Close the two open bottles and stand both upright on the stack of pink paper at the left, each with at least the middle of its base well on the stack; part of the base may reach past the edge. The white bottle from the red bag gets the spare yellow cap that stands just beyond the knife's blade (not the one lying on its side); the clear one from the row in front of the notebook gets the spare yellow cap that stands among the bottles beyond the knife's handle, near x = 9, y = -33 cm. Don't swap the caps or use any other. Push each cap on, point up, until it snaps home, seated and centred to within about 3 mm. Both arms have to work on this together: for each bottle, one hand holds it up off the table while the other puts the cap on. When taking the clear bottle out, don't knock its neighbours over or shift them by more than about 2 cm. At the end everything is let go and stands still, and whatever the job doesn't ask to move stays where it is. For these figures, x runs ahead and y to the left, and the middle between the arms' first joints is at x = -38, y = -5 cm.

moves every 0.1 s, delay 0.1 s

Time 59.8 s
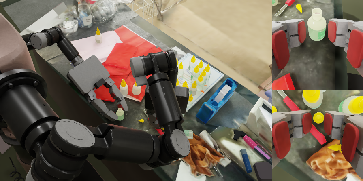C549 R528739416503599512598500479030e524660347 L485738430561556444434497425047e364700489

R500501500500499500484 L500499500501500499460
L500500500500500500481
R500500500500500500506
hold
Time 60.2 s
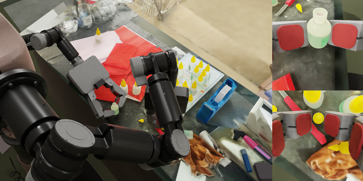C549 R528739416503599512598500479013e524660347 L485739430562556445434499425000e364700489

hold
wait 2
R500494500 L500498500
R500488500 L500495500
R500486500 L500494499
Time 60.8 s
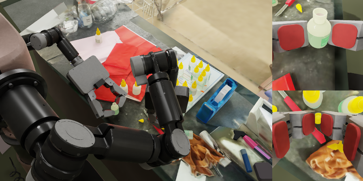C549 R528738416503599512598500479012e524659347 L484738430562556445434499425000e364700488

R500486499 L500494500e504499492
R500486499 L500494500e504499492
R500488500 L501494499
R497489501 L500494500500500501500
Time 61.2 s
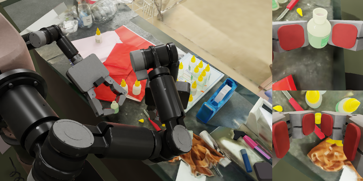C549 R528732415503599512598500479012e525656348 L484736430562556445434499425000e365700487

R494488501 L500494500
R494488501 L501494500
R495489501 L500495500
R495490501 L500495500
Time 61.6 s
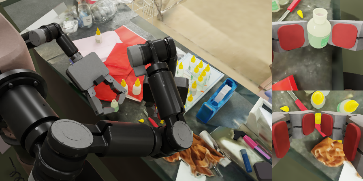C549 R526727415503599512598500479012e525653350 L484734430561557445434498425000e366699487

R495491501 L500496500
R496493501 L500497500
R496494501 L501497500
R496494501 L501497500
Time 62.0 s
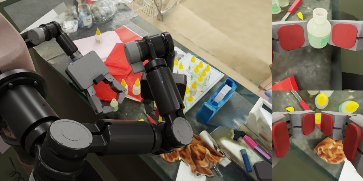C549 R524723416503599512598500479012e525651351 L484732430561557445434498425000e367699487

R496495501 L500498500
R496495501 L500498500
R496496501e497503504 L500498500501500501500e503499495
R497496501e497504504 L500498500e503499496
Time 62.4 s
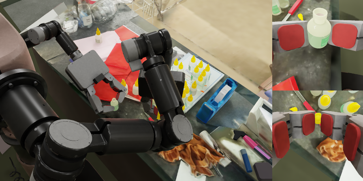C549 R522721416503599512598500479012e525650352 L484731430561557445434498425000e367699487

R496497501 L500497499
R497497501
R498497501 L500499500
R498497501 L500499500
